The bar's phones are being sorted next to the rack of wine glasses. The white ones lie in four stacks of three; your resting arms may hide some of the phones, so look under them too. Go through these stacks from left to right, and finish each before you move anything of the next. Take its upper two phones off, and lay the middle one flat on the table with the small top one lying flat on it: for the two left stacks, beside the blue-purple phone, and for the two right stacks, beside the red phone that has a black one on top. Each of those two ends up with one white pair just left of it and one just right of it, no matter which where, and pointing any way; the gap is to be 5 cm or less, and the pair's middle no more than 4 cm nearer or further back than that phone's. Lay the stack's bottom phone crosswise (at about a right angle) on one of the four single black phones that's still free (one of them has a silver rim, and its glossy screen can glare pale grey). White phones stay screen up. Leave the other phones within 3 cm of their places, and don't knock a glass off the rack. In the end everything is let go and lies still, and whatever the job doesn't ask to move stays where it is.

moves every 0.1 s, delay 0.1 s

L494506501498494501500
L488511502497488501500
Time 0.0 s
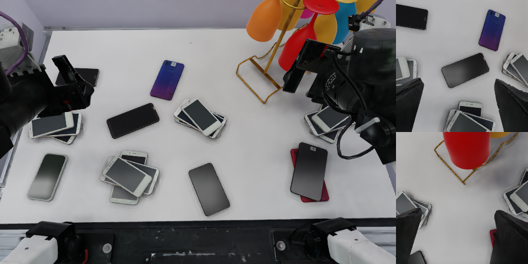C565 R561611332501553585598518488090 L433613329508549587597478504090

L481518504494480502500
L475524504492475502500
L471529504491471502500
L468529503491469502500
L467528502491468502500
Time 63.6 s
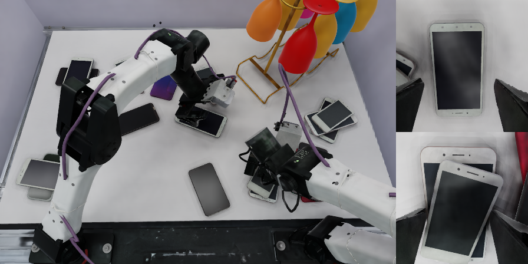C565 R551674299515588545596498472077 L507664341553581476461498408089

R499487500500499501514 L500516500
R498478501 L499517499
R497467503 L499512500
R495460505 L499509501
R504458508500503501500 L499507499
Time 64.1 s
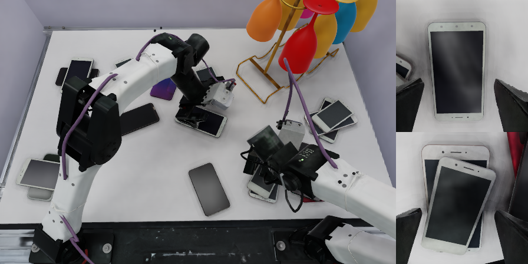C565 R552669299515588545596498472090 L507667341553581476461498408089

R514460510499506500500 L499508498
R519465511498508500500 L498508498
R521474512498508500500 L498507498
R519482511498507501500 L498505499
R516488512499506501500 L499503499
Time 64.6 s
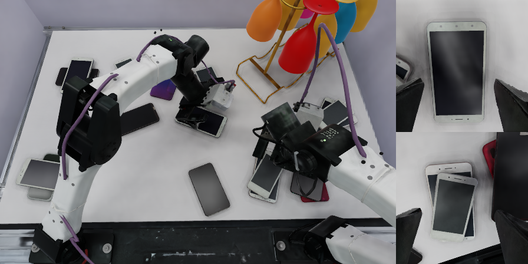C565 R558656304521588543592498460090 L507668341553581475461498408089

R512490512499505502500
R505492510499503502500
R503493510500502503500
R502494510500501503500
R503494510500502503500
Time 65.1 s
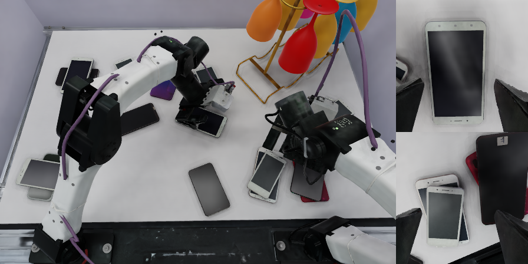C565 R563655307525588541589497454090 L507669341553581475461498408089

R502494511500502503500
R501494511500501503500
R501494510501501503500
R499494509501500503500
R496495508501499504500
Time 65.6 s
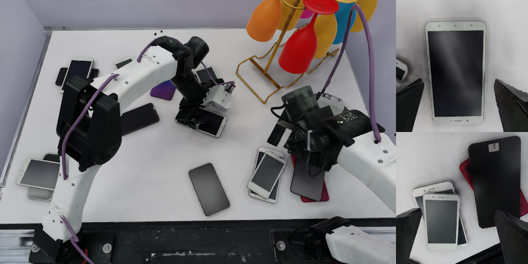C565 R566654308527588539586496449090 L507669341553581475461498408089

R495495507501499504500
R495495507501499504500
R494495507501499504500
R494495507501498504500
R495496506501498503500
R496498504
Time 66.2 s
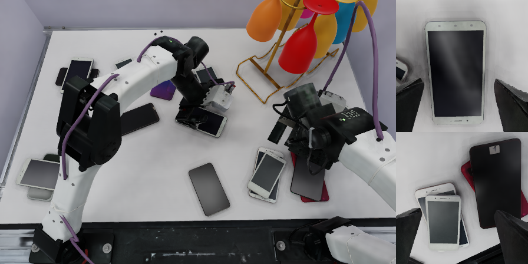C565 R565653310525588540586498450090 L507669341553581475461498408089

R497500502
R498500502
R499499502
R499499502
hold
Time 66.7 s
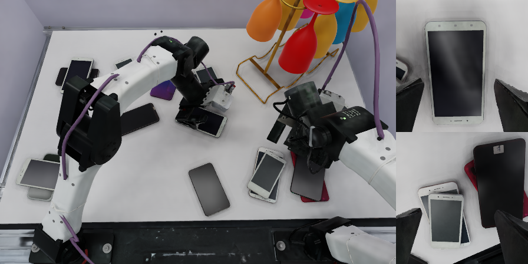C565 R565653310524589540587499451090 L507669341553581476461498408089

hold
hold
L500504501
L500507501
L500510501
L500512501
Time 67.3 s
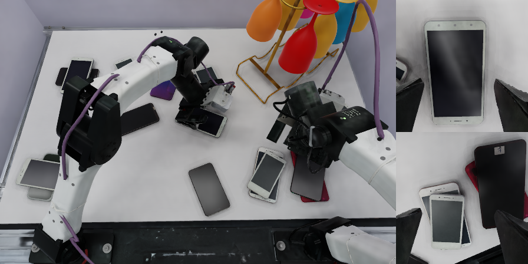C565 R565653310524589540587499451090 L507669340552582475461497408089

L501512502
L501513503
L502513503
L502512503
L502510502
